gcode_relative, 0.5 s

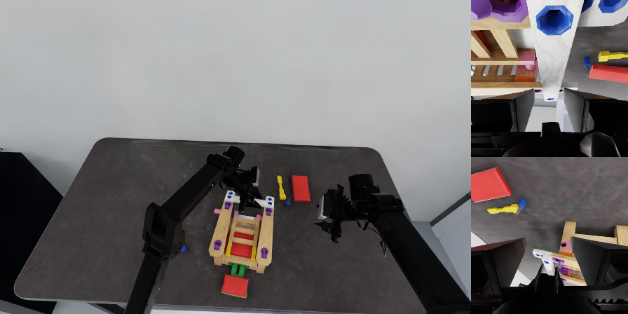R 332 -222 172, 33 41 -85, -94 27 -23, 55. L 396 -37 134, -15 -71 -69, 99 -14 -8, 36. Camera -55 41 886, 66 1 -75, 4 -100 2

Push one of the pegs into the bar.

T1 G91 G1 X0.0 Y0.0 Z0.0 A0.0 B0.0 C0.0 S55.6
T2 G91 G1 X-35.6 Y48.4 Z31.3 A6.9 B-5.0 C-7.6 S37.2
